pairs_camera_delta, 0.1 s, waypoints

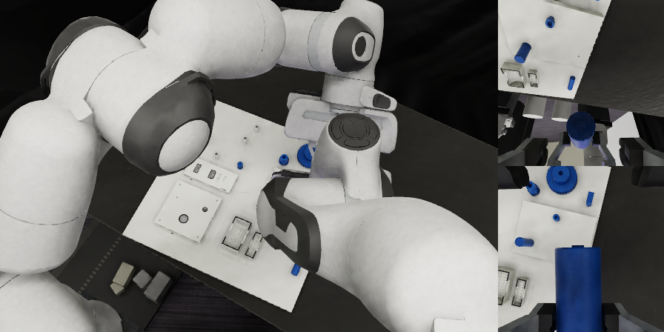R 139 83 936, 0 46 89, 98 17 -9, 32. L 157 -5 952, -15 97 20, 98 16 -8, 54. Camera 1035, 0 -45 -89

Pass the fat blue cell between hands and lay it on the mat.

R: position x=+0 y=-1 z=-2 rotation rx=+0.1 ry=-0.1 rz=-0.2 grip=-32 | L: position x=+1 y=+0 z=-1 rotation rx=-0.2 ry=+0.1 rz=+0.0 grip=+1
